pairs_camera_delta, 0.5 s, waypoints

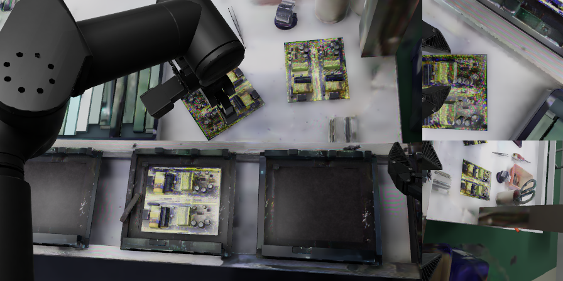R 338 -7 635, 3 -57 82, 98 -15 -14, 108. L 24 -66 892, 18 32 93, -51 -78 36, 50. Camera 860, -17 -31 -93

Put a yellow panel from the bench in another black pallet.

L: position x=+4 y=-2 z=+16 rotation rx=+0.6 ry=-0.6 rz=+0.0 grip=+1
